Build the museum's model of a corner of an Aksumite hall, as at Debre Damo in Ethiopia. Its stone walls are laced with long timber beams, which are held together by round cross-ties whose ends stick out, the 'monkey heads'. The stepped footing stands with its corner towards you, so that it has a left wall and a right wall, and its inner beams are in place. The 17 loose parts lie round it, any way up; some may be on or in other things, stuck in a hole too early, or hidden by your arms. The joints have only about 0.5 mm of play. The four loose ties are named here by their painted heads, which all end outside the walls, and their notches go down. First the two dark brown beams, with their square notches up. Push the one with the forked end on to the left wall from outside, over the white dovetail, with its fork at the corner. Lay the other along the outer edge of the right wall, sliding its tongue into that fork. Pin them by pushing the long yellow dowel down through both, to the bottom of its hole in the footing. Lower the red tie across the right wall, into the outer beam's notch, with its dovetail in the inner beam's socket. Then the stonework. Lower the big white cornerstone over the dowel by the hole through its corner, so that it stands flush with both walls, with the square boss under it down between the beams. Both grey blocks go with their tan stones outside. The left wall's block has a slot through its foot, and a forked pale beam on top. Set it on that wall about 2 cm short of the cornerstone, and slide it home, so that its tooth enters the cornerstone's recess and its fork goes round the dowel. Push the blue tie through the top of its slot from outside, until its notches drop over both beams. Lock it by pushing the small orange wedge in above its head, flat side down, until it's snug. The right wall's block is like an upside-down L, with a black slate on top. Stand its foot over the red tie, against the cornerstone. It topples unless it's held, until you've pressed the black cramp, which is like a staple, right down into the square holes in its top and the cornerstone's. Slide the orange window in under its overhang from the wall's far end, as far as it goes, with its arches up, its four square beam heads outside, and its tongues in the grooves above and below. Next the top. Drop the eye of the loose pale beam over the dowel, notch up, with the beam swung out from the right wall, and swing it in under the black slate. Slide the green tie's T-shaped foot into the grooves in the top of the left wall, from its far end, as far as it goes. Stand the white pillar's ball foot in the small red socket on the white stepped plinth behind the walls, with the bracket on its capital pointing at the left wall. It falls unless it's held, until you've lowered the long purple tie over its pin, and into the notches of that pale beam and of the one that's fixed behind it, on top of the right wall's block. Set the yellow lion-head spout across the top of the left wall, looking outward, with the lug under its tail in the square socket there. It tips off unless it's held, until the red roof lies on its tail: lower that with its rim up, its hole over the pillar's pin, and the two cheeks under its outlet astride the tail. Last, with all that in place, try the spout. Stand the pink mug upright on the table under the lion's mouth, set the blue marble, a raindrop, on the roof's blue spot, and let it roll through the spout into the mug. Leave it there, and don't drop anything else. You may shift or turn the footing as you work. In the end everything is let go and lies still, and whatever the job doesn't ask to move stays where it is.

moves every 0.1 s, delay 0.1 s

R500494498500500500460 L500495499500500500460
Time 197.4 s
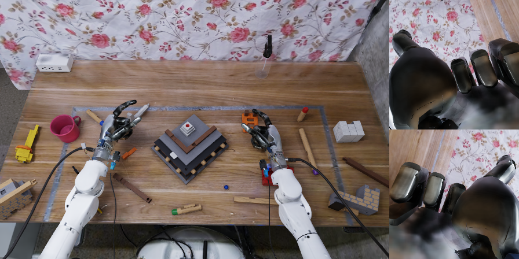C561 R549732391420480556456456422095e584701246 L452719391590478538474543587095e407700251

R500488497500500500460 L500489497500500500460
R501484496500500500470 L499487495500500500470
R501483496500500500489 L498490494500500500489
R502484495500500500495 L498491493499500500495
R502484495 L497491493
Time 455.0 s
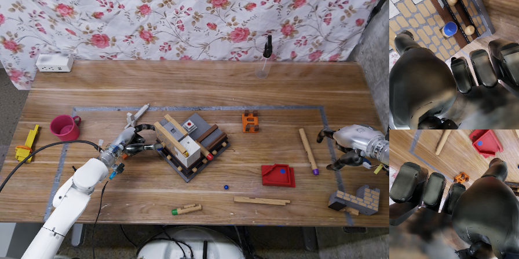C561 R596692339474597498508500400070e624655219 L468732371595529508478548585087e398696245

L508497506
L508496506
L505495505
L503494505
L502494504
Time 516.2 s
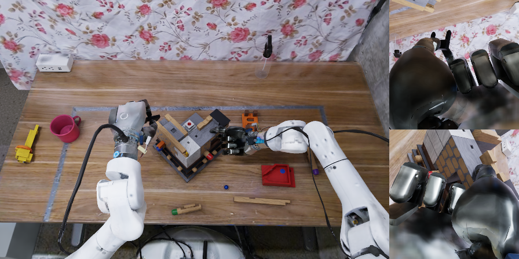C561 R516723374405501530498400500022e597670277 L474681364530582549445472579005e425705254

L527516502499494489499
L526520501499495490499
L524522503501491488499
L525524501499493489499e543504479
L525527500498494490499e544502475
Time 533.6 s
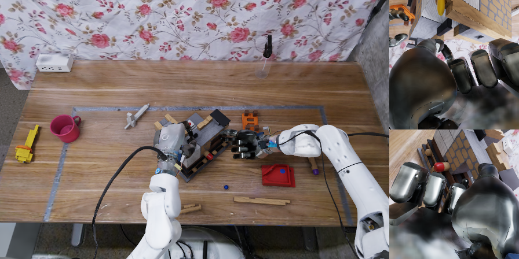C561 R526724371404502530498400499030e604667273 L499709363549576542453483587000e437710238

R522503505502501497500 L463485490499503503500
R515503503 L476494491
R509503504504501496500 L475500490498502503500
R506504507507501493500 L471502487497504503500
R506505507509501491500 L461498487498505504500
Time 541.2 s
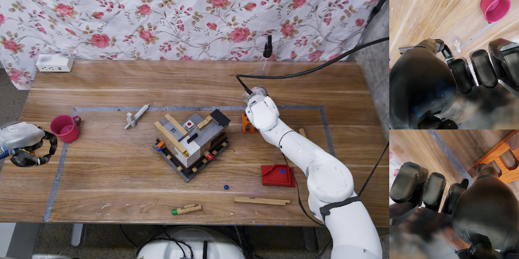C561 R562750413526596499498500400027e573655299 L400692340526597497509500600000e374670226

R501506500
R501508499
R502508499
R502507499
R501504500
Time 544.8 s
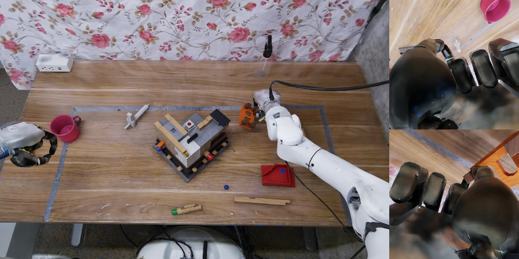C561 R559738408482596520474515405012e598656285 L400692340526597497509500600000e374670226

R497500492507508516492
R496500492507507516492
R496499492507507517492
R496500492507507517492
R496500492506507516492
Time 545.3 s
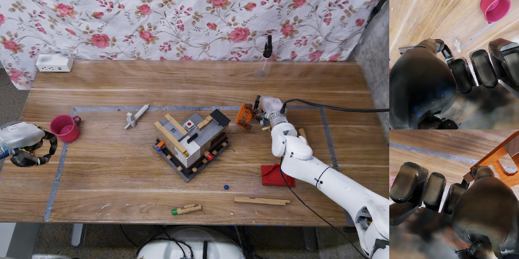C561 R558738405460584537457518412012e603664276 L400692340526597497509500600000e374670226

R496500492506507516492
R496499493507507517492e503521481
R497500492507507517492e501522481
R498501491507508517492
R497501492507508516492
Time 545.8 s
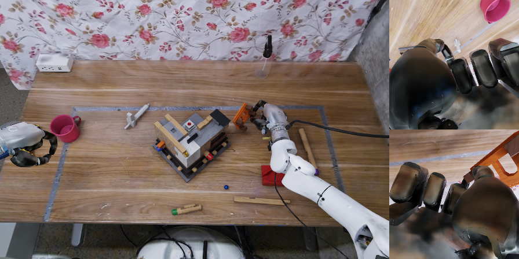C561 R556737402444564553441514420012e604672268 L400692340526597497509500600000e374670226

R496501492506507516492
R497501493506507516492
R498501493507508516492
R497502492507508517492
R495504490505506514492
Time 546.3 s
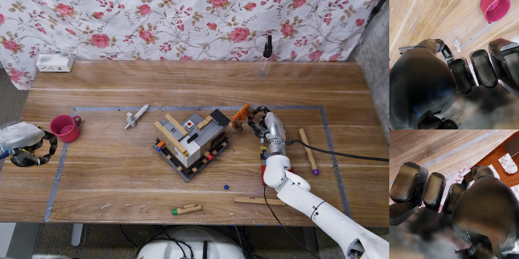C561 R553736398437539567429506430012e601681263 L400692340526597497509500600000e374670226

R495505490504505510492
R495503491503504508492
R496503494502502506492
R498501495e496510491
R498500496e497508491
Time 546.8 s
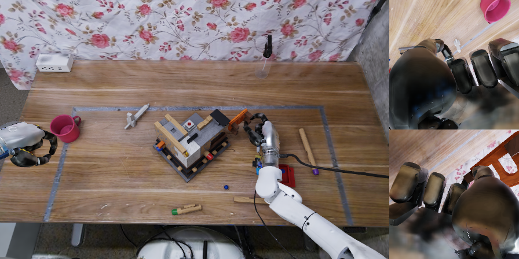C561 R551737395436528572425501433012e598686259 L400692340526597497509500600000e374670226

R496499495
R496499497
R496498498
R497498497
R497498498e498505494
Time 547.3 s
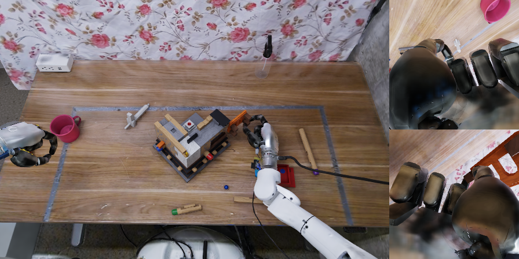C561 R549738393437528572425500434012e597688257 L400692340526597497509500600000e374670226

R498498499e498505495
hold
hold
hold
hold
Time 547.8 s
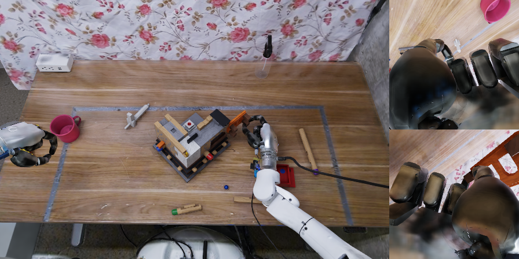C561 R549737393437528572425500434012e597689256 L400692340526597497509500600000e374670226

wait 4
R500502500499499498492
R499503500497498497492
R500502500498498498492
hold
hold
hold
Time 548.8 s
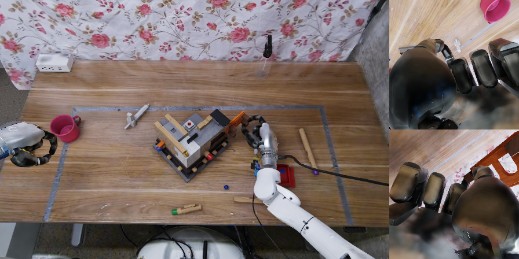C561 R548738392436531570426501432012e598688256 L400692340526597497509500600000e374670226

hold
R500500499
R498500498
R497500497
R496500496
R496501496
R496501496e497507493
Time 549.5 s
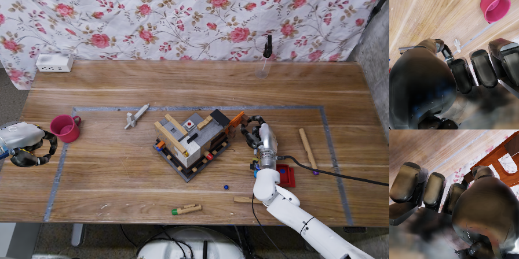C561 R548738392436531570426501432012e598689256 L400692340526597497509500600000e374670226

R496501497e496507493
R497501497
R496501498
R496501498
R496501498
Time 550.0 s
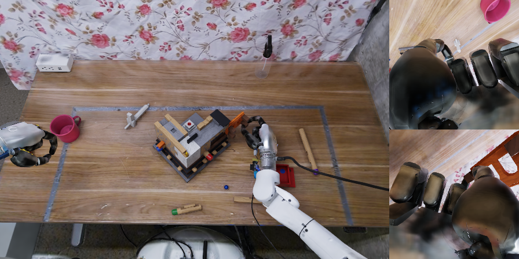C561 R548738391436531570426501433012e597690254 L400692340526597497509500600000e374670226

R496501498
R496501498
R496501498
R496501499
R497501499
R497501499
R497501499
R497501499
R497501499
R497501499
R497501499
R497501499
R499501501
R501501502
R503501504
R505501505
R505500504
R505500503
R505500503
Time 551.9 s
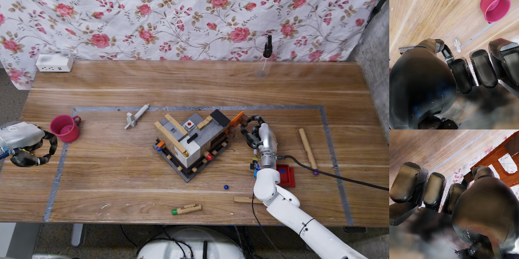C561 R548738392435531569427500432012e597690255 L400692340526597497509500600000e374670226

R505500503
R505500502
R506500502
R505500502
R505500502
R504500501
R502499501
R501499501
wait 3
R501499500
hold
hold
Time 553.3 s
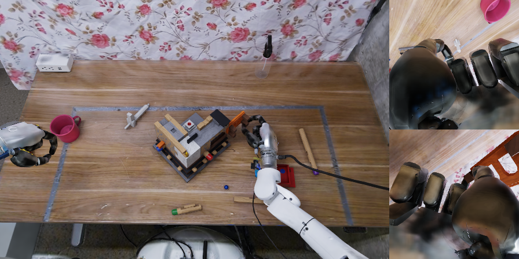C561 R549738393436532570426501432012e597690255 L400692340526597497509500600000e374670226

hold
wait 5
R498499499498500499492
R497498499497501497492
R496496500
R497495500
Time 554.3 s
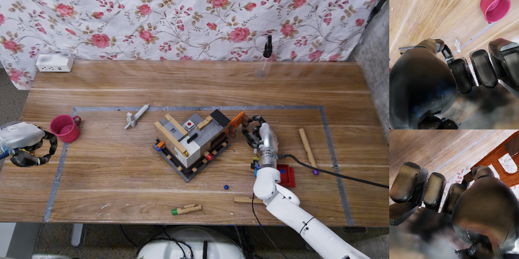C561 R548737392437535570426501433012e598689255 L400692340526597497509500600000e374670226

R500498499
R501499499501499501492
R501501499
R502503499e496506494
R501504499500500501492e495507494
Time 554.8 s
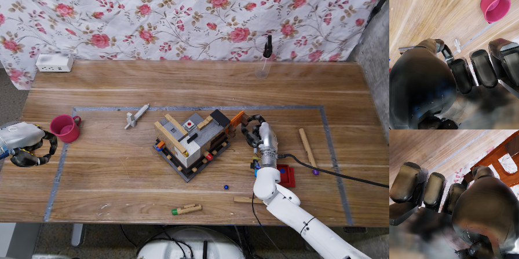C561 R548737392436534569427501432012e598689255 L400692340526597497509500600000e374670226

R501504499
R500504500501500501492
R498502502
R498503501501500501492
R498501501502500501492
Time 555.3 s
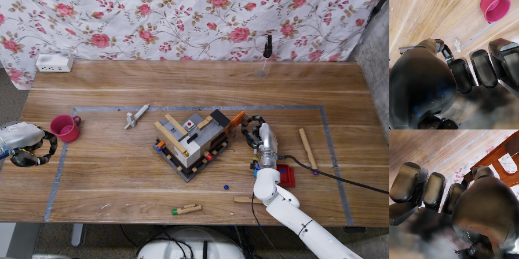C561 R548738392436531570426500432012e596691253 L400692340526597497509500600000e374670226

R498500501
R499501500501500501492
R499500499
R500501498e497505494
R501501498501500501492e496506494
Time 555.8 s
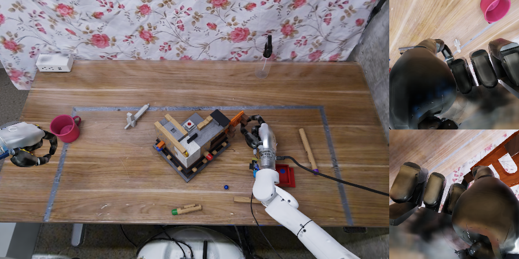C561 R548737392436529571426501432012e595692253 L400692340526597497509500600000e374670226

R501501498
R501503499
R500503499
R499503500
R498503500
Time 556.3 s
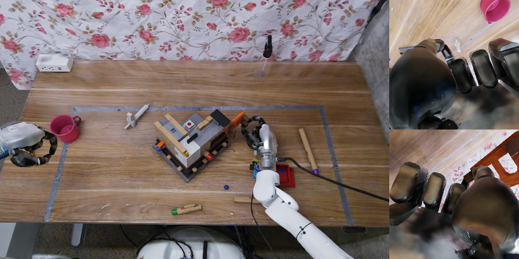C561 R548738392435528571426501433012e594693252 L400692340526597497509500600000e374670226

R498502501
R497501501
R497500501
R498499500499500499492
R498499499
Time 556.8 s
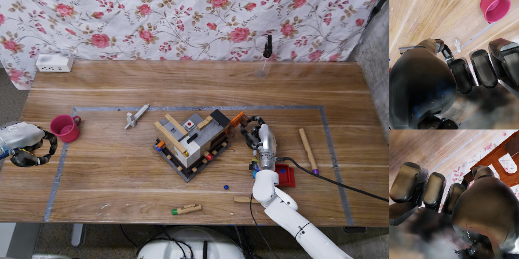C561 R548738392436528571426501433012e594693252 L400692340526597497509500600000e374670226

R497499498499499499492
R497500497499499499492
R497500496498499499492e500503495
R496500497e498503495
R496501498
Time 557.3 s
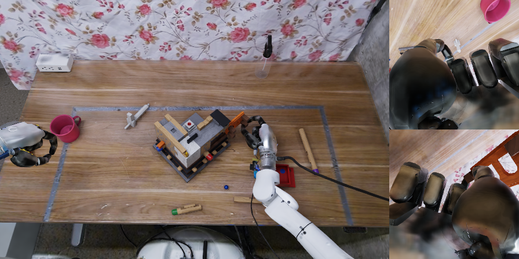C561 R548737391436531571426501433012e595693251 L400692340526597497509500600000e374670226

R495501499
R495501499
R495501499
R496501499
R496501499
R496501499
R496501498
R497501498
R497501499
R497501499
R497501498
R497501498
R497501499
R497501499
R499501500
R501501502
R503501503
R505501504
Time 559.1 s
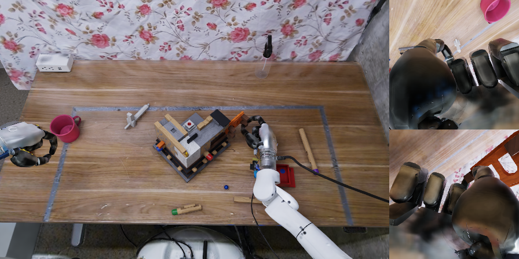C561 R548737392435531570427500432012e594694251 L400692340526597497509500600000e374670226

R505501503
R505500503
R505500502
R505500502
R506500502
R506500502
R505500501
R504500501
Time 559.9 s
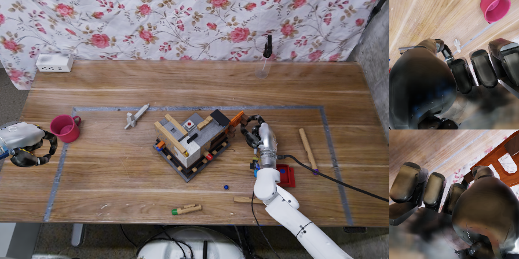C561 R548738392435531569427500432012e594693252 L400692340526597497509500600000e374670226

R503499501
R503499501
R502499501
hold
hold
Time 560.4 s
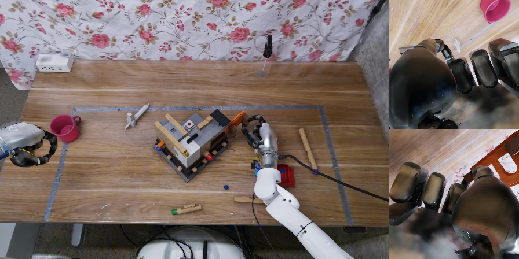C561 R549738393436531570427500432012e594693252 L400692340526597497509500600000e374670226

hold
hold
hold
R500500499
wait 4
R498500500501500501492
R497500500502500502492
R496501500502500502492
R497502500502500502492
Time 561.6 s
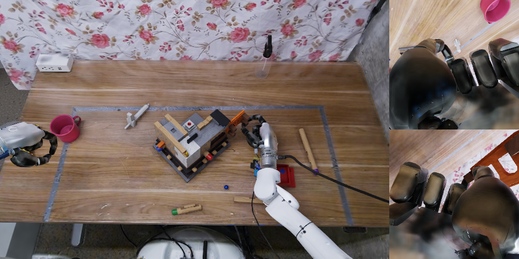C561 R548737393435528571426500432012e594694252 L400692340526597497509500600000e374670226

R498500500
R500499499
R501499498
R502498497
R502500498499500499492
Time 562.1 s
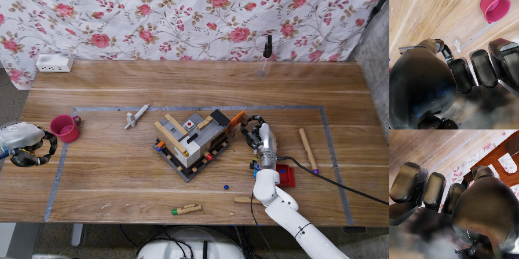C561 R548737392435527571427500432012e593694251 L400692340526597497509500600000e374670226

R501501498
R500501499
R499502500499499499492
R498502501
R497501502499500499492
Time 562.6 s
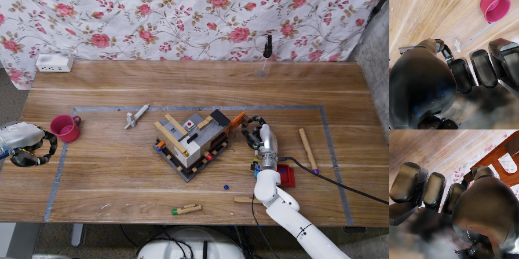C561 R549738392435530570427500432012e594694251 L400692340526597497509500600000e374670226

R496499502499500499492
R495497501
R496495501499500499492
R498495500
R499494499499499499492
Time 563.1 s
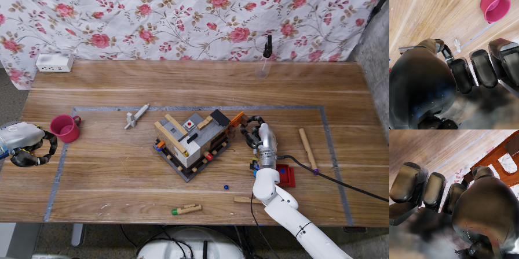C561 R548738392436533570426500433012e594693251 L400692340526597497509500600000e374670226

R500495499
R501498498
R500500498
R500502498499500500492
R500502499
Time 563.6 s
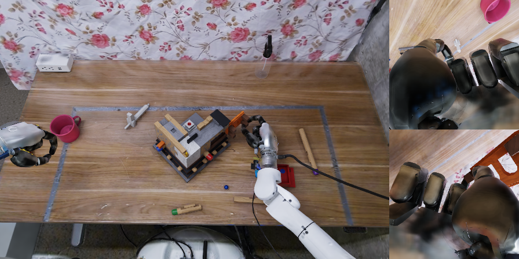C561 R548737391436534569427500432012e595693251 L400692340526597497509500600000e374670226

R499502500
R498503501
R497502501
R496501502
R496499502
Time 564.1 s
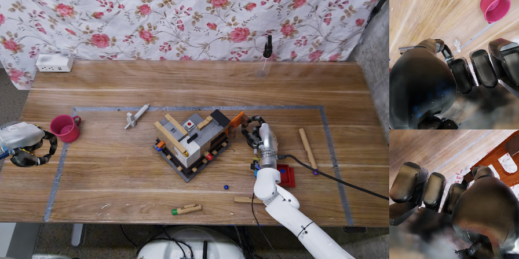C561 R548738392436534569426499432012e595693251 L400692340526597497509500600000e374670226

R497498501501500501492
R497499500
R497500498502500501492
R497501497502499501492
R496502496502499502492
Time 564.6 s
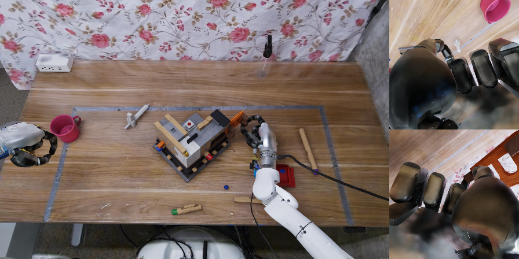C561 R547737392436531570427500432012e594693251 L400692340526597497509500600000e374670226

R498502498
R499502498
R499502499
R499502499
R499502499
R499502499
R499502499
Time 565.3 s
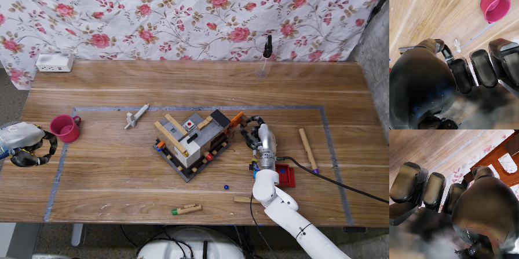C561 R547737391435530570427500432012e594694251 L400692340526597497509501600000e374670226

R499502499
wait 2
R498501498
R497501496
R495501495
R495501495
R495500495
R495500495
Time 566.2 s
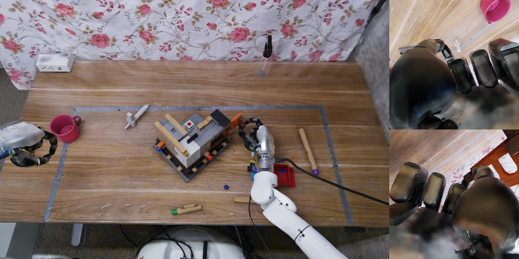C561 R545737389435530570427500432012e594694250 L400692340526597497509501600000e374670226

R495500495
R495500495
R495500495
R495500495
R496501495
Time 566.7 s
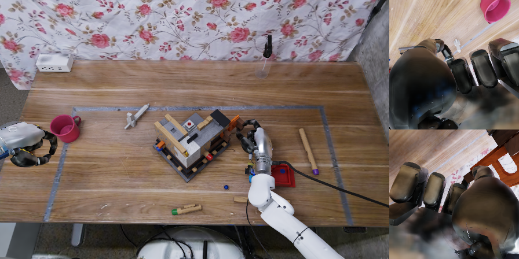C561 R543737387435530570427500432012e594695249 L400692340526597497509501600000e374670226

R496501495e497505493
R497501497e497504494
R499501498
hold
hold
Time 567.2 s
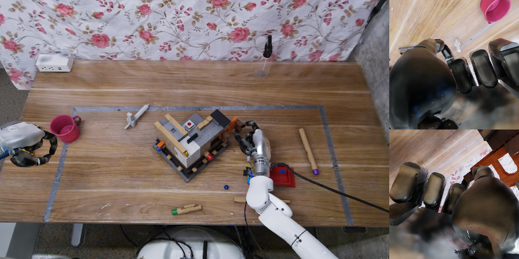C561 R541737386435530570427500432012e593696247 L400692340526597497509501600000e374670226

R498500498
R496500496
R495500495
R495500495
R495501495
R494501494
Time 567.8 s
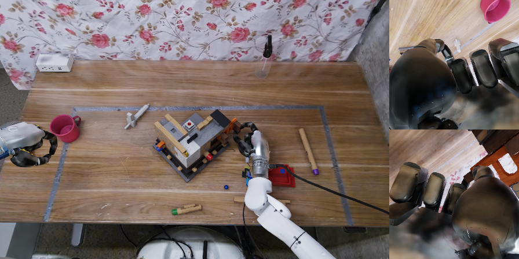C561 R540737384435530570427500432012e593697246 L400692340526597497509501600000e374670226

R493501494
R493501494e495506493
R493500494e494506492
R494501495
R495500495
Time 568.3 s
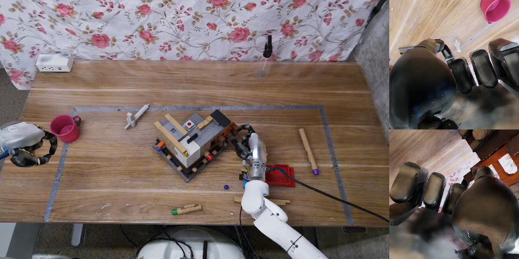C561 R537737382435530570427500432012e591698244 L400692340526597497509501600000e374670226

R495500495
R494500494
R494500495
R494500495
R494500495e494506492
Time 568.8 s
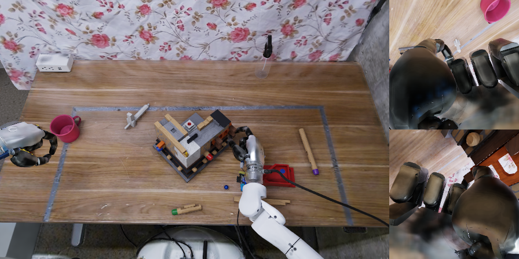C561 R535737380435530570427500432012e591699243 L400692340526597497509501600000e374670226

R495501496e494505493
R498501498
hold
hold
R498500498
R496500497500499500492
